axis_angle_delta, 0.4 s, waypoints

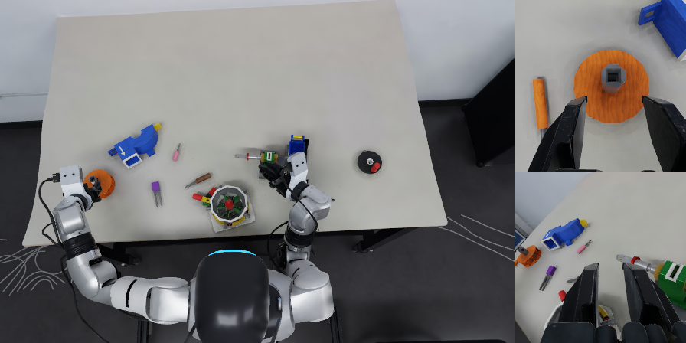R 320 -56 167, 67 68 -30, 54 -72 -44, 18. L 302 418 80, 63 12 -77, 18 -98 -1, 41. Camera -10 -36 1051, 34 0 -94, -1 -100 -1

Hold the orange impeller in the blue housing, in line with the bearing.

right position: 0.0 0.0 0.0; gripper: 1.8
left position: 2.2 0.5 -2.8; rotation: -0.76 -0.63 -0.16 0.4; gripper: 4.2
